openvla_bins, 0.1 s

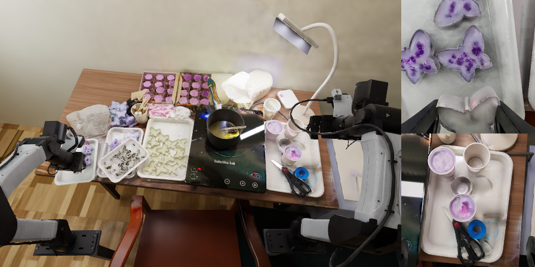R 387 -12 743, -2 6 100, 100 2 2, 98. L -473 123 915, -2 35 94, 100 8 -1, 46. Camera 916, 3 -53 -85

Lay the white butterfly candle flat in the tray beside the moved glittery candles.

128 128 128 128 128 128 255 128 128 128 128 128 128 93
